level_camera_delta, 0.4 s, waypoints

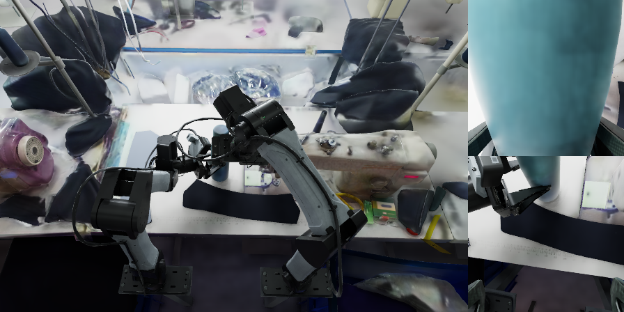R 5 618 379, -19 95 26, 98 17 9, 88. L -50 805 497, 88 27 39, 44 -15 -89, 62. Camera 915, 0 85 53, 100 0 0

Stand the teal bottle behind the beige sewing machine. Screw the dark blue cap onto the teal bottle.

R521484462509482500501 L510420530516508494460
